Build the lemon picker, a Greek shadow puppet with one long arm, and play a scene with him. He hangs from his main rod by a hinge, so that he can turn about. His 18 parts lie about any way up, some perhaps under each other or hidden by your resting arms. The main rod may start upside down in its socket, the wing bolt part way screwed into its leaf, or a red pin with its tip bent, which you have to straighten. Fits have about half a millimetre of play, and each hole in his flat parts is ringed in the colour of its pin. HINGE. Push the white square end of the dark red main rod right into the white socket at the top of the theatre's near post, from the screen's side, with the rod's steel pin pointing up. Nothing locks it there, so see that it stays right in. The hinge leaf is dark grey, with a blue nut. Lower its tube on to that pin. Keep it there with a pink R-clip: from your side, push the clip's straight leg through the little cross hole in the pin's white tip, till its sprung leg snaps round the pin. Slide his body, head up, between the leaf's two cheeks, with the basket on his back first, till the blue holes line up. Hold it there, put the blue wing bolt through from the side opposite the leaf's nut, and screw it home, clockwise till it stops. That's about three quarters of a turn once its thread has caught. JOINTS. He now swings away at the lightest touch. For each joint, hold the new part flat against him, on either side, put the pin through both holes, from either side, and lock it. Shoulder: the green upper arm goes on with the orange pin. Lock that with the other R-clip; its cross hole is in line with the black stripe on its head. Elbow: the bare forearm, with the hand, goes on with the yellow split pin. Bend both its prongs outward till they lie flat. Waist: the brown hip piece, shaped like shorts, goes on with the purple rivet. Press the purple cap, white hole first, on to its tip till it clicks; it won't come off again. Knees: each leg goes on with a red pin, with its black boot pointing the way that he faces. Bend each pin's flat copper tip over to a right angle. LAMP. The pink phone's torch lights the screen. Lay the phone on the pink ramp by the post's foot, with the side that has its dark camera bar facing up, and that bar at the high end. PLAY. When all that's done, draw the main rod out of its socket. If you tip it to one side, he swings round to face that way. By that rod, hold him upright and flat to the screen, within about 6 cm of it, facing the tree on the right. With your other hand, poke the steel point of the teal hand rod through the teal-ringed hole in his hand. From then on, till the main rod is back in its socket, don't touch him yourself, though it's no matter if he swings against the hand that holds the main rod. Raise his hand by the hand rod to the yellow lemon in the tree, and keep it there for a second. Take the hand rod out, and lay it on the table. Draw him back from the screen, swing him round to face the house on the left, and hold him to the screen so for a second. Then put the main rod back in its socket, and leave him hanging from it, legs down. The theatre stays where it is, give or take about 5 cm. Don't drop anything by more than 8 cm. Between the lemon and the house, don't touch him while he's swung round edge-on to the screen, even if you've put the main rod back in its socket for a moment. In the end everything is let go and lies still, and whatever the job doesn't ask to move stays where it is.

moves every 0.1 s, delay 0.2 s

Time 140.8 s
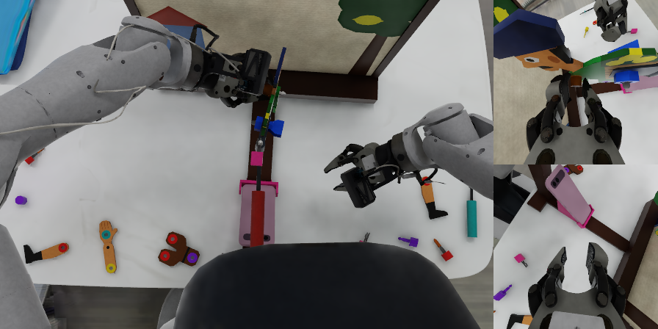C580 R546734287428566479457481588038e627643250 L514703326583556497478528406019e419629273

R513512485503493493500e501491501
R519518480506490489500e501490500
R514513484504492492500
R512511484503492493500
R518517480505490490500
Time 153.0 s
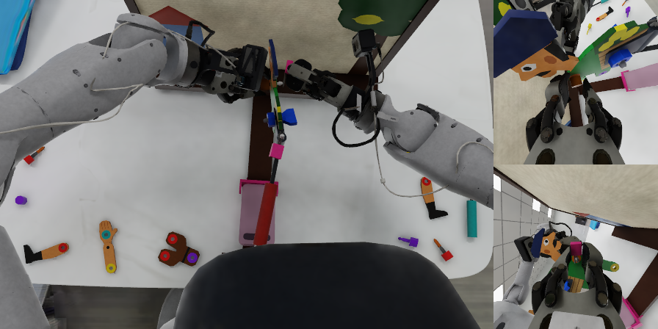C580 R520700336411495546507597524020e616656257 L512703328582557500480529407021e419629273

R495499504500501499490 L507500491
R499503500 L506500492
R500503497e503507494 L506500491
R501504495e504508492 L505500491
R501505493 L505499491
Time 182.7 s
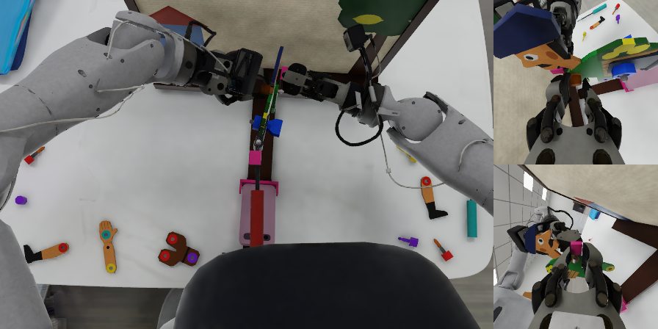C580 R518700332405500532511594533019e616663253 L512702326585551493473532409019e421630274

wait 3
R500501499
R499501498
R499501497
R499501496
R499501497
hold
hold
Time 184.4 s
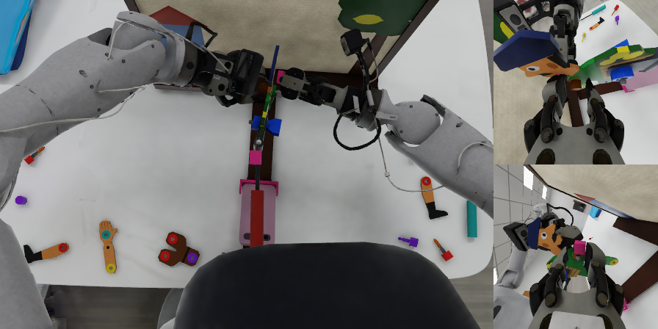C580 R517701330405500531511594533031e616663252 L513702325586551492473531409031e421630274

R501499501
R512500496 L488494501
R524500492 L477487501500499500500
R531509490503500495500 L473495495498493501505
R532516490505499491500 L475507485496488501505
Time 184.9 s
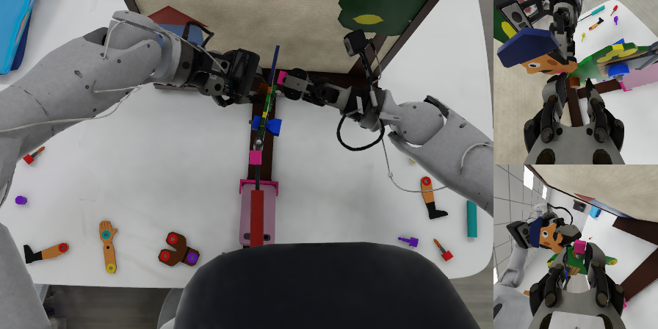C580 R520701329405500531511594533031e617662251 L510700325586551492473531409031e418629272

R527515492504499492500 L480511481496489501500
R527516493505499491500e510499487 L481511481496489501500
R529519492507498488500e510500486 L481512481496488501500
R528518493505499490500 L482513482496489501500
R528517493505499490500 L482513482495488501500
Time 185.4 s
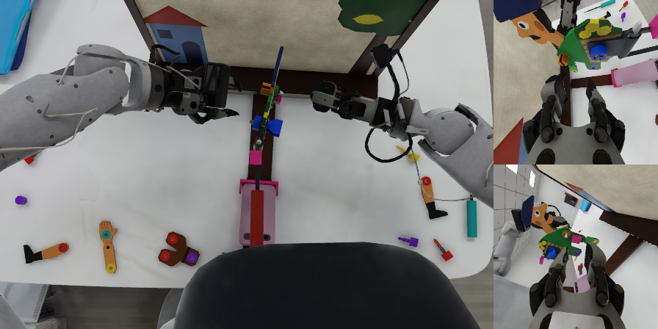C580 R534708324405512529523588542031e624660245 L498703319585553507492526404036e404627263

R529519492506499489500 L480514480495487501500
R527517494506499490500 L482514480495489501500e479508476
R527518492506498490500 L482514481495489501500e480508475
R529520492506499489500 L481512482496487500500
R528519493505499489500 L482512482496488500500
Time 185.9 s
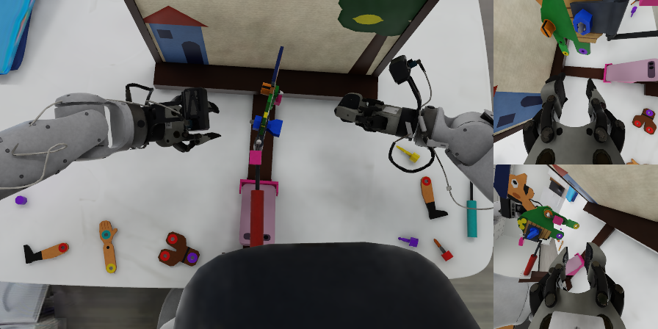C580 R547718320407526527537576553031e628658240 L489710311580556521513519403036e393628252

R528518492505499490500 L482514481495488501500
R529519491506499489500e506501486 L480515481495487501500
R527519491505499490500e506501487 L482513481496489500500
R527517493505499490500 L481514481495488501500
R529519492506498489500 L479515480495487501500
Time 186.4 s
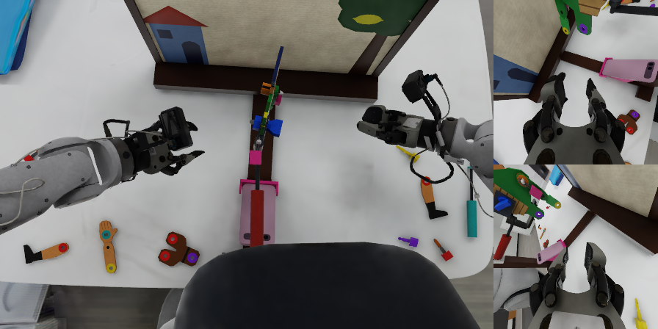C580 R561728316413541528549561562031e631656235 L479716303573558536535513407036e385630240

R528517493506499490500 L482514481495489501500
R527517492506499490500 L482514481495488501500
R528518492506499489500 L480514481496487501500
R526517492505499490500 L482514480495489501500
R526517492505498490500 L482514480495488500500
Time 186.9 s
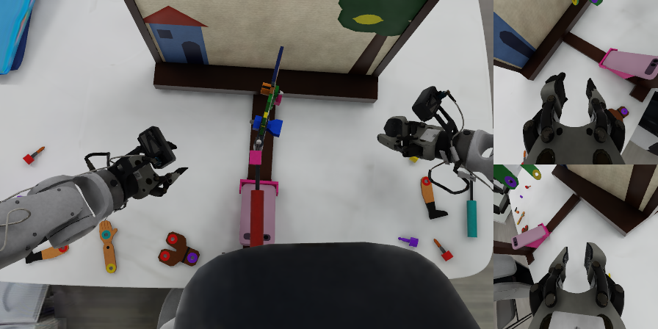C580 R575738312422554531557543570031e634655231 L468723296563562547555508417036e381631230

R529519491506498489500 L481515480495487500500
R527517492506499490500 L482515480495488501500
R527518491505499490500 L483513481495488501500
R529520490506499489500 L482514479495487501500
R527519490505499490500 L483514480496489501500
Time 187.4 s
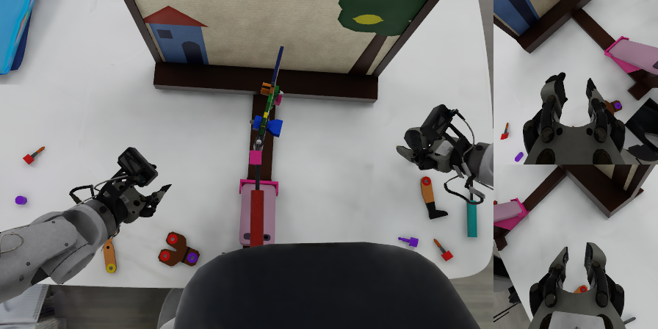C580 R589747309432564535561524576031e635654227 L458730287550566556572503431036e379631223

R527519490504498490500 L483514479495489500500
R529520491506498488500 L481515478495487501500
R527518490505499489500 L483514479495488501500
R514510492502500495500 L484515477495488500500
R504503497 L480516475495485501500
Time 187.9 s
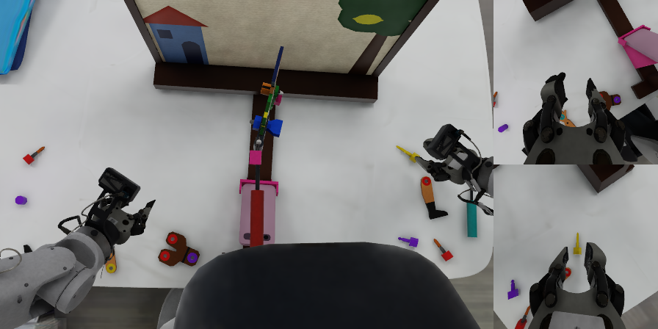C580 R603756305444572541561502579031e636654224 L448736278536571561586500449036e378631218

L485514478495489501500
L487513478495490500500
L482515476495486501500
L486514477495489501500
L488514477495490501500e500507498
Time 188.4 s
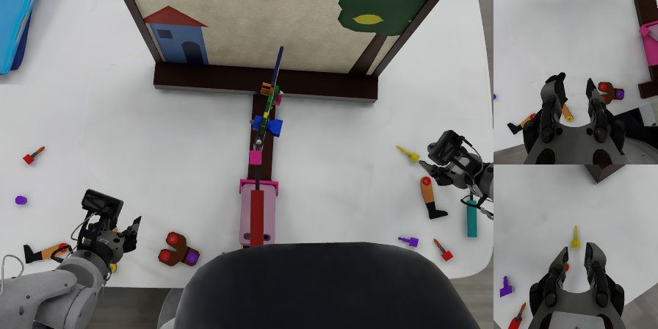C580 R605758304446573542561500579031e637653223 L440742270522575562595498468036e378632217

L483516475495486501500e501509498
L487513478496489501500
L488513477496490501500
L487513478496488501500
L488513477495489501500
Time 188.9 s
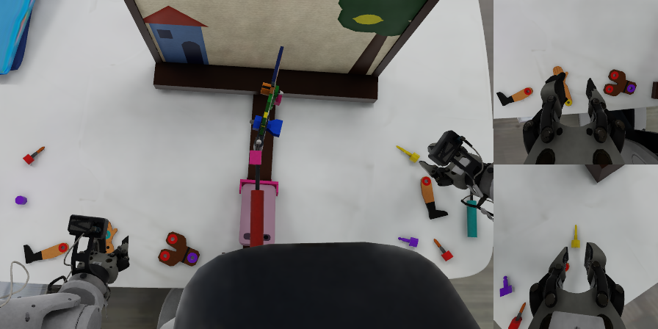C580 R605758304446573542561500579031e637653223 L431750257505580559600498493036e379636217

L495507488497495500500
L496506490498496500500
L494506490499494500500
L495507488498495500500
L496505490498496501500
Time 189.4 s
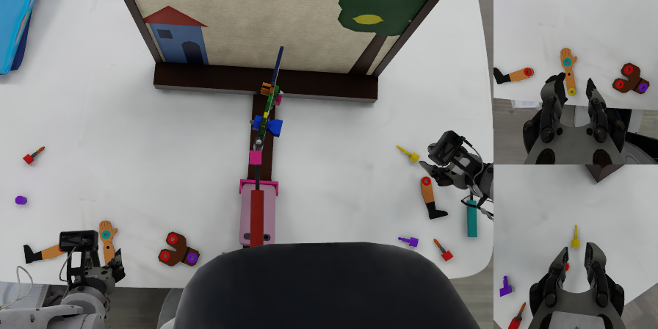C580 R605758304446573542561500579031e637653223 L426754249496583555600499508036e379639218

L497504493499497501500
L498504494499497500500
L497504494499497500500
L498503494499497500500
L498503494499497500500
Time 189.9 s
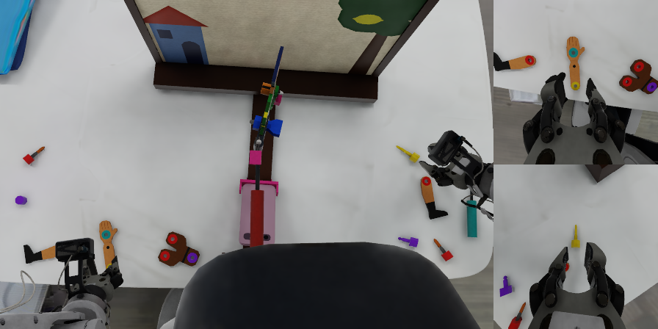C580 R605758304446573542561500579031e637653223 L424756245492585553599500515036e380641219

L499502496
hold
hold
hold
R497506502 L501508503
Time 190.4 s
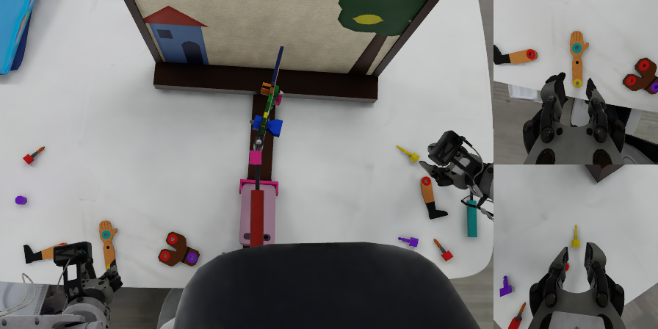C580 R605758304446573542561500579031e637654224 L423757243490585552598501519036e380643219

R495511503 L501513505
R494513502499501501500 L501512506
R495511502 L500510504
R497506501 L500506502
R498505501 L500505501
R499506501 L501506500
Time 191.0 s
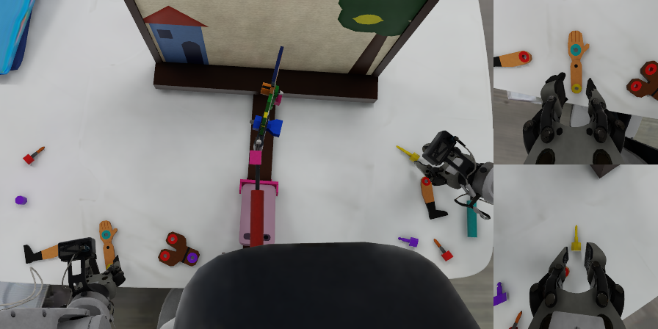C580 R604762305446573542562501578031e635656225 L423762245490585552598501519036e381646221

R499508501 L500507500
R499508500 L500508500
R499505500 L500505500
R499504500 L501503500
R499503501 L500503500
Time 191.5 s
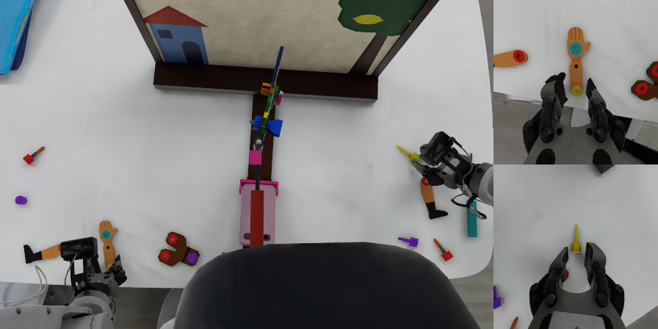C580 R603765305446573542562501578031e634658227 L423766245490585552598501519036e382649223

R499503500500500500468 L500502500499499500464
R499501500500500500468 L500501500499499500464
R500501500500500500482 L501500499499500500478
R500501501500500500482 L501499500500500500478
R500501500500500500482 L500499500500500500478
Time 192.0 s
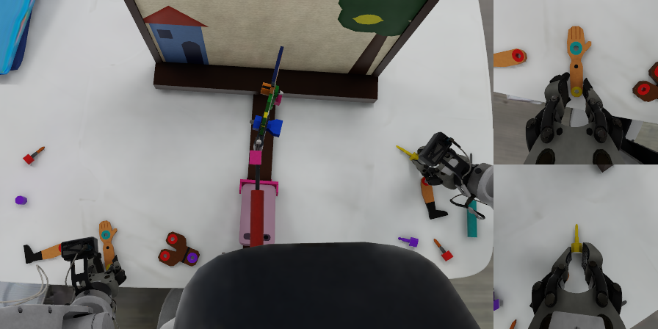C580 R603766305446573542562501578019e633659227 L423766245489585551598501519023e383649223

hold
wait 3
R500486500 L500485500
R500472500 L501470501
R488468507502498502490 L511474510497498495490
R477473511503496503490 L521484520494496490490
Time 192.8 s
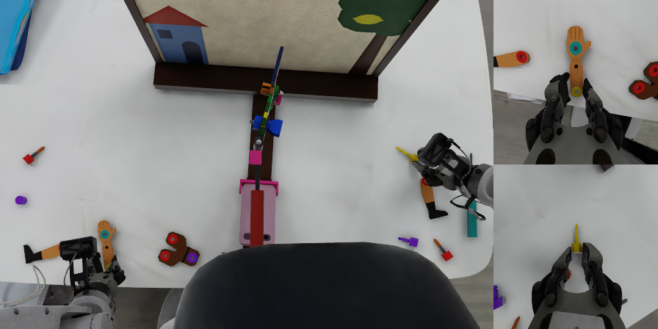C580 R603764304447574541562501579019e634658226 L423762245489585551598501519023e382647222

R470478510502495503490 L523486528496496490490
R469480511502495503490 L523488529496496491490
R467481513503495504490 L524491527495496490490
R465482513503495504490 L525491529496496489490
R477487509502496503490 L516493520498498494490
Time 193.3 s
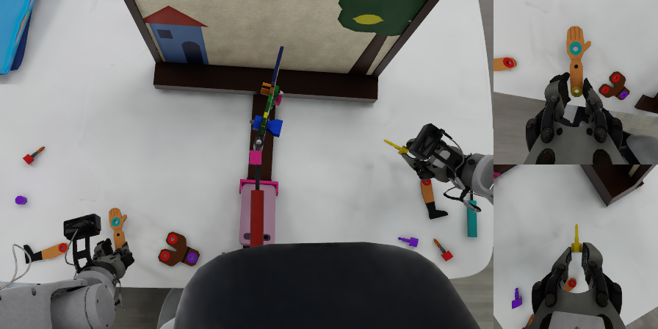C580 R591754307441571539556502583019e636654226 L433755254500591541596488526023e380639221

R477487509502496503490 L516493520497498494490
R471485510502495503490 L522494521494496491490
R463482512502494504490 L525491530496496490490
R476486509502496503490 L515494520498498494490
R477486509502496502490 L514494520498498494490
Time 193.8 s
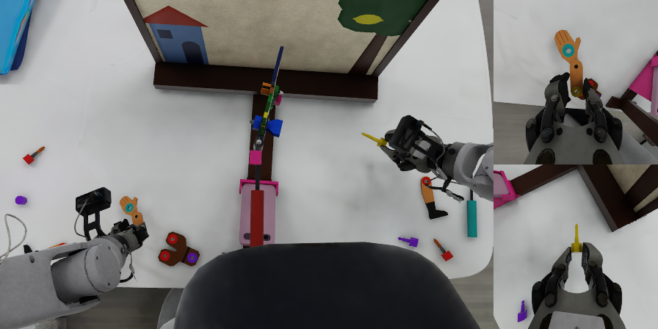C580 R577749310435568535549502587019e634655229 L443752264512594532591476534023e380639225

R471485510502495503490 L520494522495496491490
R462481512503494504490 L525491529495496489490
R476487508502497503490 L515494519497498494490e503506505
R476486508502496503490 L514494520498498494490e503507505
R472485510502495503490 L521495520495496491490
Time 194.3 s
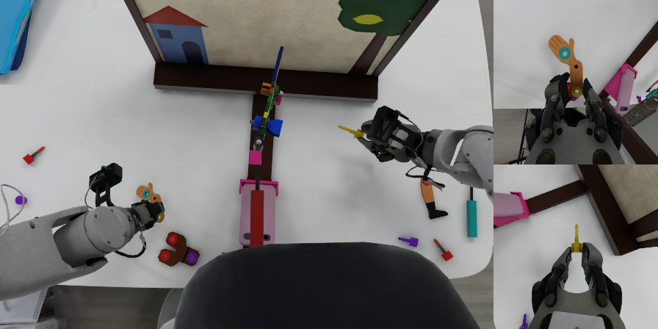C580 R563744314430564531542502591019e632657234 L453749275524593526585466541023e382640230

R465482513503494504490 L525492527494496490490
R477487509502497503490 L516494519497498494490
R478487508502497502490 L514494520498497494490
R472485509502495503490 L521494521495496491490
R464481512503494504490 L525492528495496490490
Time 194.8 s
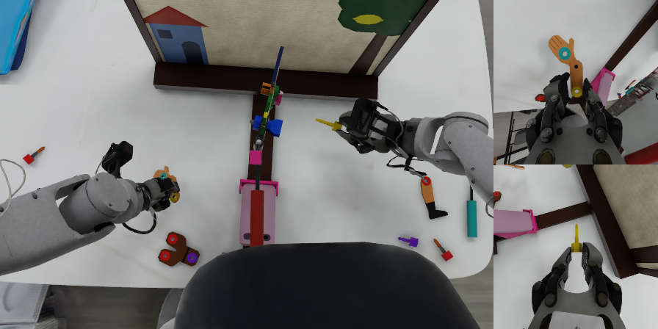C580 R551739317425561527535502594019e628660239 L462746284536591520577459548023e385643235

R477487510502496502490 L515495518497498494490
R477487508501496503490 L515495518497498494490
R472485510502496503490 L521493522494496491490
R465482511503494504490 L525491528495496489490
R477486508502496503490 L515495518497497494490e508510507
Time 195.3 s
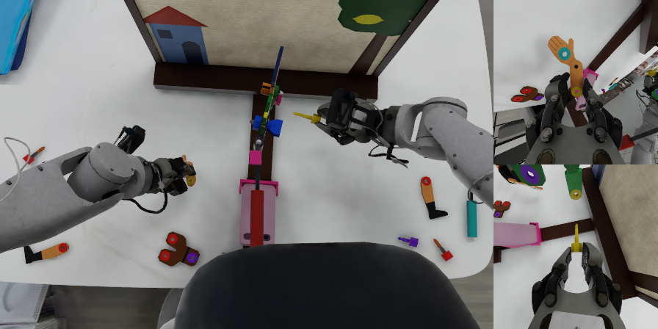C580 R538734320421557521527501596019e623661245 L472744293548587514568453557023e389646242

R492492506 L515495518497497494490e509511507
R500496504 L522494521494496490490
R500496503 L525492526494496490490
R500496502 L525492527494496490490
R500496502 L526492527494496489490
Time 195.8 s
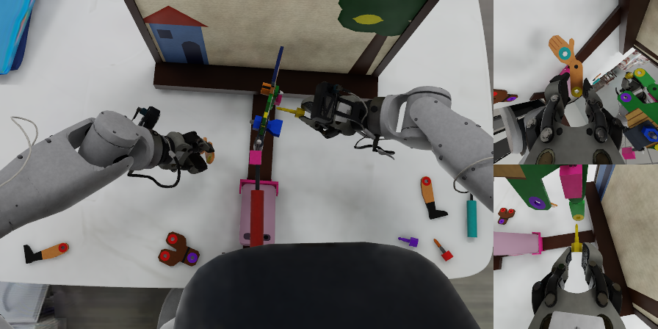C580 R530731322418555519522500597019e620663249 L481741303560580510557449564023e394651247

R500497502 L525492528494495490490
R500498501 L525492527494495490490
L525492526494496489490
L523493525494496490490
L514497517497497495490e517512506
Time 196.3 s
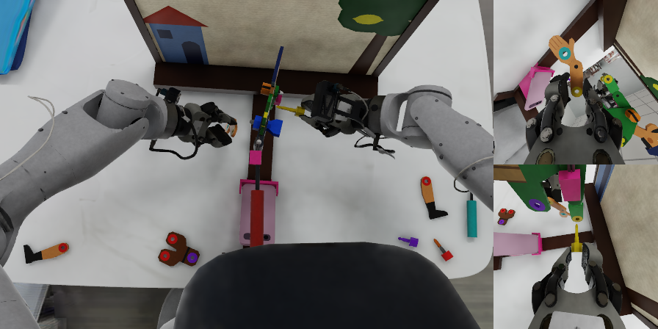C580 R530730322418555519522500597019e620662249 L496736317575566506540448575022e406657256

L512497512497498496490e514510503
L513496512496497494490
L513497512497498495490
L509498510498498496490
Re501494503 L507498508498498497490
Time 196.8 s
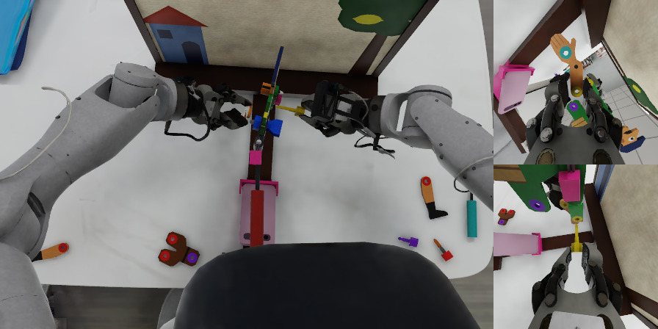C580 R530730322418554519523500597019e620662249 L503734325581558506531449580022e415661260

Re501494504 L506498507498499497490
L506498505
L506498506499499498490
L506497506499499497490
L506498506499499498490
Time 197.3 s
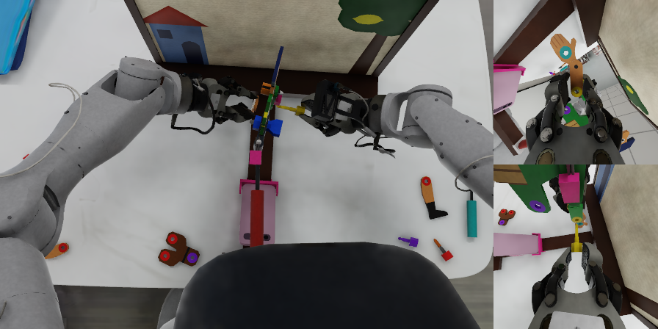C580 R530729323418554519522500597019e620661249 L506733328584554505527450582022e419663262

L503499504
L502499502
hold
hold
hold
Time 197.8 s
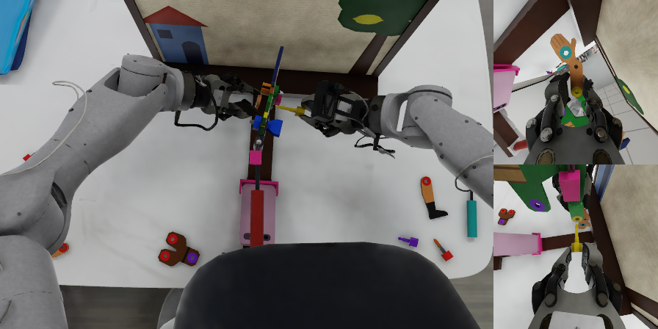C580 R530730322418554519522500597019e620661249 L508733330585552506525450583022e422663263

hold
R497499501 L504499500
R496499502500501499490 L507499499501500499490
R495499501 L508500499
R496499500 L507501498
L507501498501500500490
L506501498
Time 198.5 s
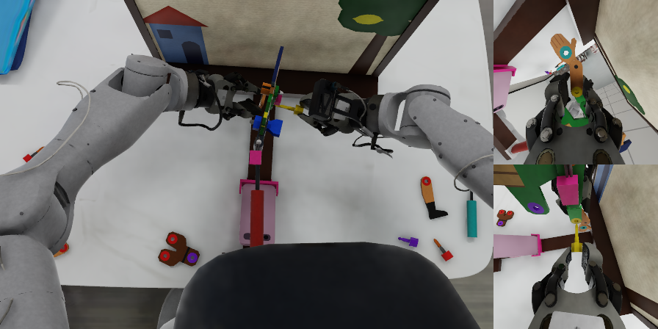C580 R529729323419555520524500597019e620661250 L511732330585552506525449583022e423664264

L507500497
L504500498
L502500499
hold
hold
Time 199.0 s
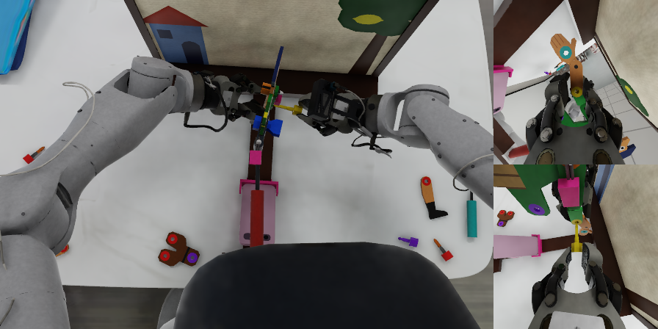C580 R529729323419555520523500597019e619661250 L513732330585552507525449582022e424664264

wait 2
R499500500 L500502499
R497499501 L500503498
R496499501 L500502499
R495499502
R495499502
R494499502
R494499502
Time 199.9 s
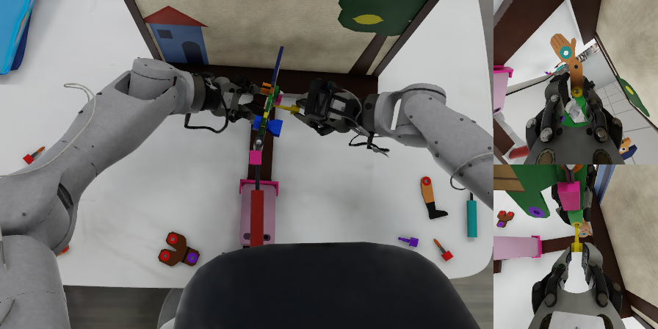C580 R527729323419555519523500597019e619661251 L513733329586551507524449582022e424665263

R495499502
R495499502
R495499502
R494499502
R494499502
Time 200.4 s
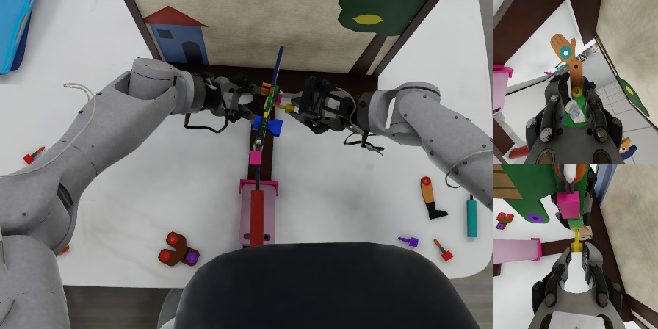C580 R525729324419555519523500597019e617661252 L513733329586551507524449582022e424665263

R496499501
hold
hold
hold
R497499501
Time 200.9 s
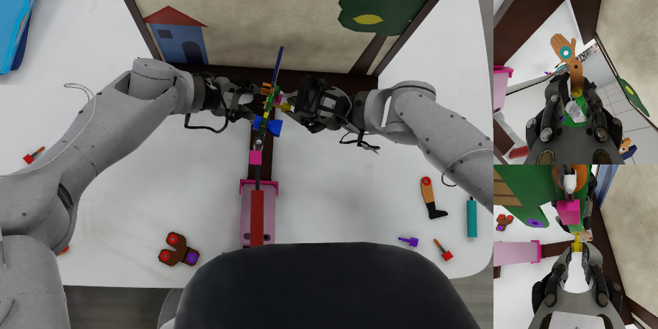C580 R523729324419555519523500597019e616662253 L513733329586551507524449582022e424665263

R494499502
R493499502
R493500502
R493500502
R492499502
R493499502
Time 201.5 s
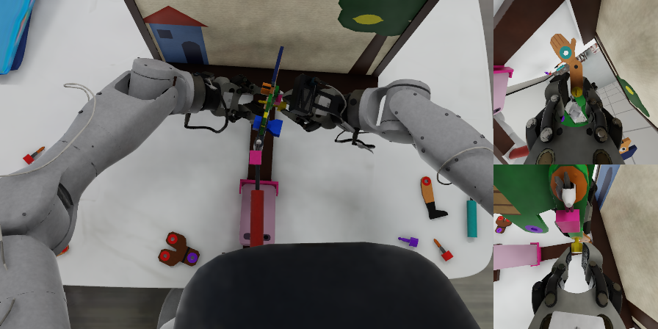C580 R520729325419555519523500597019e615662254 L513733329585551507524449582022e424665263

R492499502500499500490
R496499501
R498499500
hold
hold
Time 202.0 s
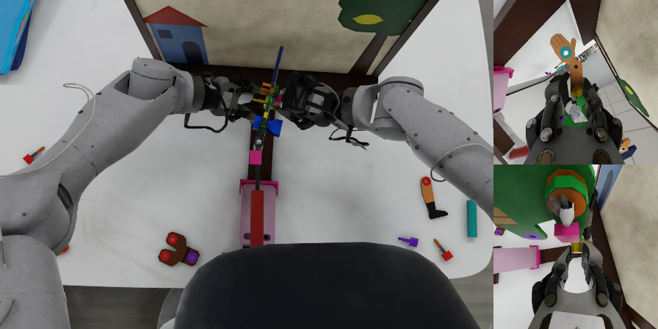C580 R518729326419556519523500597019e613663255 L513733329585552507524449582022e424665263

L501500499500500500514
L501500499500500500514
L501500499500500500511
hold
hold
hold
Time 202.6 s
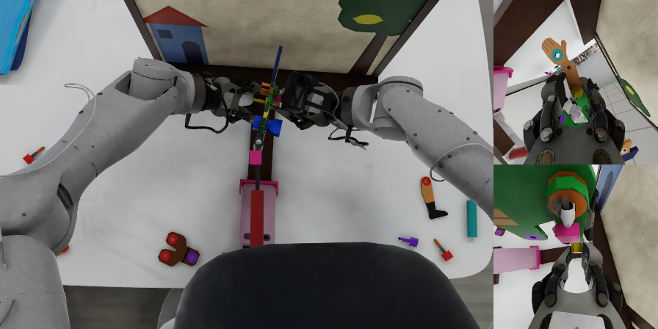C580 R517729326419555519523500597019e613663255 L513733329585552507524449582035e424664263

hold
L489493499
L478487499
L477487502509500498500
L484487503516501496500
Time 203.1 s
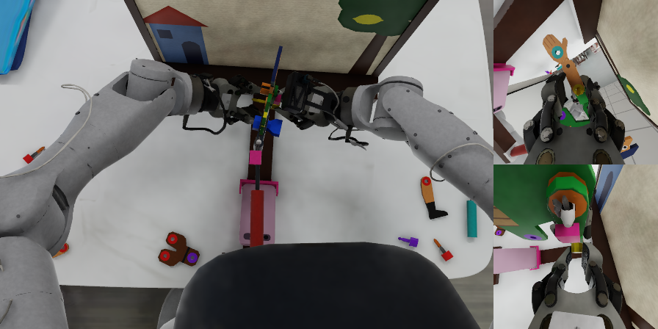C580 R517729326419555519523500597019e613663255 L512732328586551506525449582035e422664263

L488491498517502496500
L489492499518501496500
L489493499517501495465
L490493499517501495465
L491495500517501496479
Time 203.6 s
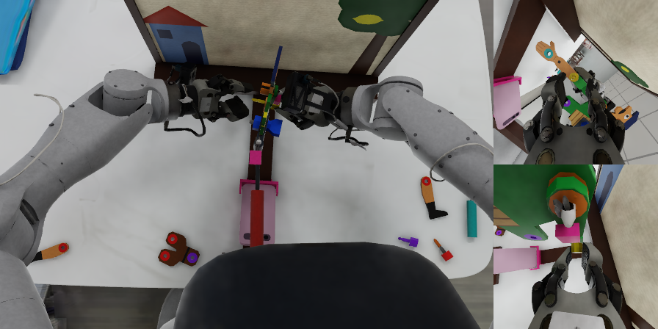C580 R517729326419555519523500597019e613663255 L504726330589542519521425563028e411663257

L493496499517501496500
L497500500517501496500e501514490
L499503500517501496500e506517491
L506507500516501495500
L512511498515501496500
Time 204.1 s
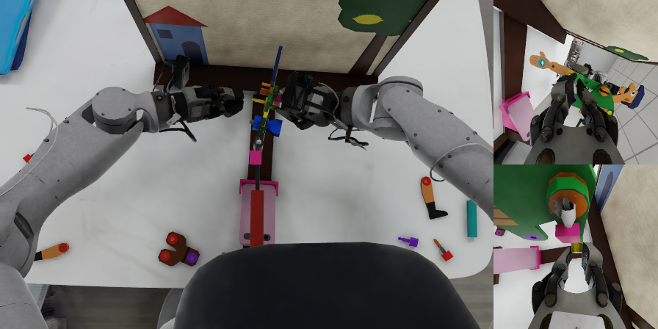C580 R517729326419555519523500597019e613663255 L501723330592526528516407534000e409666252

L515509497508500498500
L513506497
L509505498
L506507498
L502511499
